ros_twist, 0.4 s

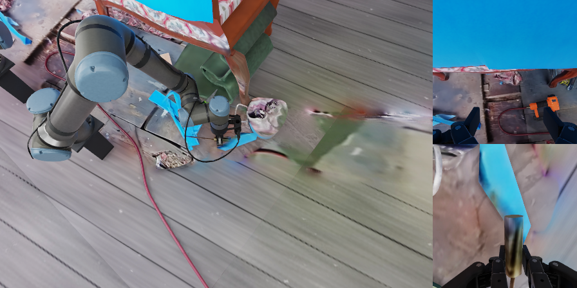R 348 -807 92, 0 0 -100, -81 -59 0, 25. L 367 357 648, 47 -1 -89, -2 -100 0, 88. Camera -56 -1095 1188, 31 24 -92, 56 -83 -3

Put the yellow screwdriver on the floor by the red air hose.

right_twist: {linear: {x: -0.260, y: 0.010, z: 0.044}, angular: {x: 0.00, y: -0.02, z: -0.60}}
right_gripper: {position: 0.000}
left_twist: {linear: {x: 0.000, y: 0.000, z: 0.000}, angular: {x: 0.00, y: 0.00, z: 0.00}}
left_gripper: {position: 0.088}
